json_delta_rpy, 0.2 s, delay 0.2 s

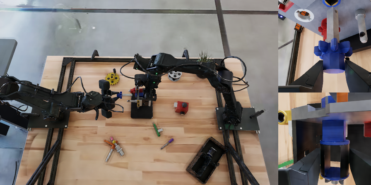R 90 -16 132, -26 26 -93, 96 -1 -27, 27. L 87 132 125, 50 -72 -48, -71 -2 -70, 20. Camera -300 14 1030, 41 1 -91, 1 -100 0

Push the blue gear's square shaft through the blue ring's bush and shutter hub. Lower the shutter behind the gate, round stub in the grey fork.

{"right": {"grip": 0.00}, "left": {"position": {"x": -0.4, "y": -6.6, "z": 0.5}, "rotation": {"roll": 0.1, "pitch": 0.2, "yaw": -0.8}, "grip": 0.00}}
